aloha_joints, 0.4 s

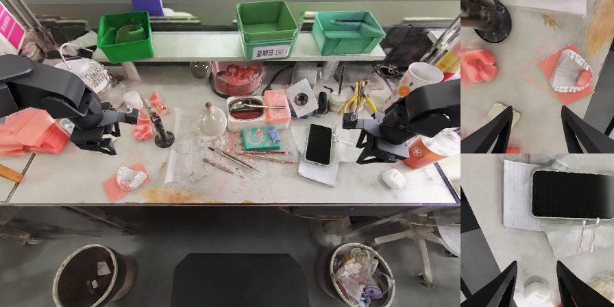R joints -73 61 104 -97 -59 29 49, 477 -293 96, 5 15 -99, 96 -26 1, 44. L joints 64 -58 -84 86 54 -52 -59, 504 331 105, 0 -4 -100, -100 -9 0, 54. Torso joints 36. Base. Camera 218 25 538, 51 2 -86, 1 -100 -2
[1.111, -1.020, -1.467, 1.505, 0.937, -0.907, -1.022, 0.54, -1.279, 1.059, 1.821, -1.698, -1.037, 0.514, 0.859, 0.44, 0.036, 0.000, 0.000, 0.000]

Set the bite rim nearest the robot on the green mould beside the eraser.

[1.142, -0.976, -1.410, 1.350, 1.077, -0.853, -1.104, 0.32, -1.279, 1.059, 1.821, -1.698, -1.037, 0.514, 0.859, 0.45, 0.036, 0.000, 0.000, 0.000]
